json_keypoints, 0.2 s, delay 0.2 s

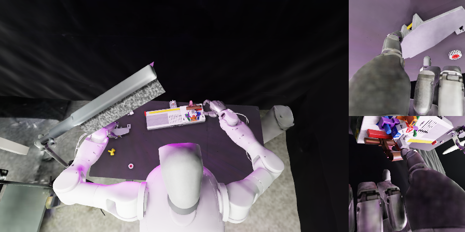R 571 -162 150, 25 49 -84, -97 9 -23, 43, tips -48 -70 199, -46 -123 200, -26 -79 97, -5 -80 91, 14 -85 82. L 431 448 64, 1 0 -100, 99 11 1, 66, tips -50 66 196, -51 144 196, -22 83 95, -3 85 90, 15 90 78. Camera 7 29 1301, 40 1 -91, 1 -100 -1
{"right": {"points": [542.1, -221.4, 250.6, 601.8, -165.4, 157.4, 541.2, -159.5, 143.1], "thumb": [-47.9, -69.8, 199.4], "index": [-46.0, -122.9, 200.3], "middle": [-25.5, -78.7, 97.0], "ring": [-4.5, -80.4, 90.8], "little": [14.0, -84.7, 81.8]}, "left": {"points": [429.1, 447.9, 184.1, 473.1, 452.2, 64.6, 388.1, 443.0, 63.6], "thumb": [-50.5, 65.6, 195.5], "index": [-50.8, 144.1, 195.6], "middle": [-22.2, 83.2, 95.4], "ring": [-3.1, 85.0, 89.7], "little": [15.4, 89.9, 78.1]}}

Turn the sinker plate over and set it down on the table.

{"right": {"points": [542.0, -221.4, 250.4, 602.8, -165.6, 157.5, 540.1, -159.5, 142.7], "thumb": [-47.8, -70.0, 199.4], "index": [-45.8, -122.4, 200.2]}, "left": {"points": [428.8, 447.9, 176.7, 473.9, 452.5, 57.4, 387.3, 443.1, 56.1], "thumb": [-50.3, 66.0, 195.5], "index": [-50.6, 143.6, 195.6], "middle": [-22.2, 83.3, 95.3]}}
